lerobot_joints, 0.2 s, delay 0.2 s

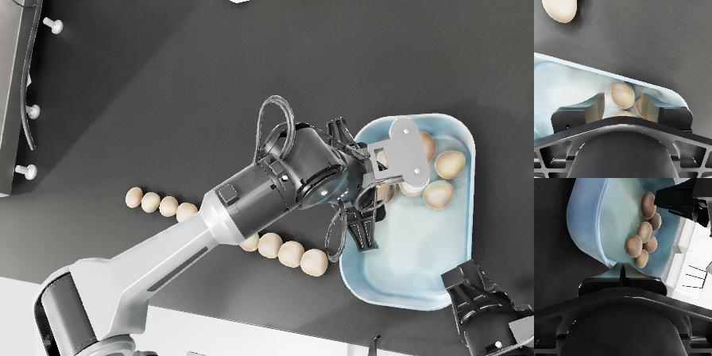R joints 64 79 -10 50 -35 66, 206 -106 70, 71 41 -57, 48 31 82, 0. L joints -46 119 -90 8 67 24, 304 29 56, 10 9 -99, 95 29 12, 47. Camera 172 -218 693, 19 53 -83, 12 -85 -52
{"right_j1.pos": 63.9, "right_j2.pos": 79.1, "right_j3.pos": -10.1, "right_j4.pos": 50.4, "right_j5.pos": -34.6, "right_j6.pos": 65.7, "right_grip.pos": 0, "left_j1.pos": -45.8, "left_j2.pos": 118.7, "left_j3.pos": -89.6, "left_j4.pos": 8.0, "left_j5.pos": 66.6, "left_j6.pos": 23.8, "left_grip.pos": 55}

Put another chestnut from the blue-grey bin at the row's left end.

{"right_j1.pos": 63.6, "right_j2.pos": 79.3, "right_j3.pos": -10.0, "right_j4.pos": 50.7, "right_j5.pos": -33.4, "right_j6.pos": 65.4, "right_grip.pos": 0, "left_j1.pos": -45.5, "left_j2.pos": 124.4, "left_j3.pos": -91.0, "left_j4.pos": 7.1, "left_j5.pos": 66.0, "left_j6.pos": 24.0, "left_grip.pos": 55}
